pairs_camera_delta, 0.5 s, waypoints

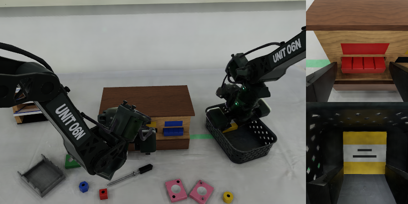R 241 77 769, -8 63 78, 94 -21 27, 55. L -90 91 683, -4 -9 99, 100 -3 4, 68. Camera 561, 0 -78 -62

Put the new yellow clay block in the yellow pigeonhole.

R: position x=-14 y=-40 z=-84 rotation rx=-0.8 ry=+1.4 rz=+1.4 grip=-11 | L: position x=-2 y=+13 z=-38 rotation rx=-2.3 ry=-1.0 rz=-6.9 grip=+1
